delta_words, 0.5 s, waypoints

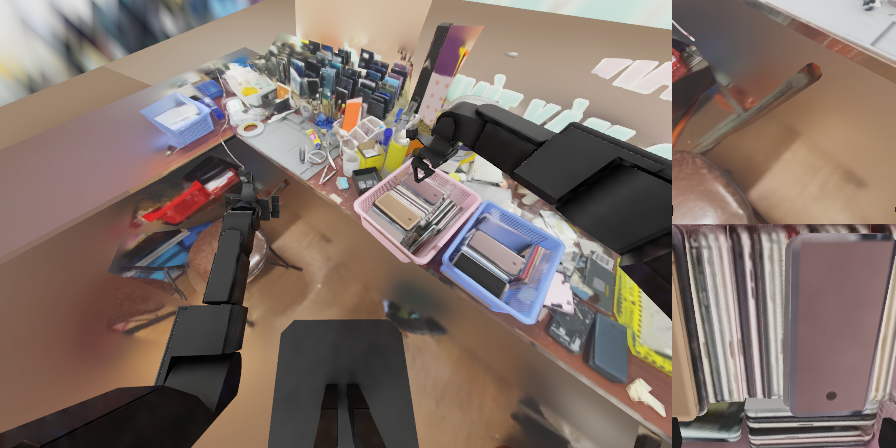R 277 448 442, 1 100 0, 74 -1 67, 84. L -248 508 386, -9 54 84, 99 11 4, 99. Base. Camera 639, 0 87 50, 100 0 0

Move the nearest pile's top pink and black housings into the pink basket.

done
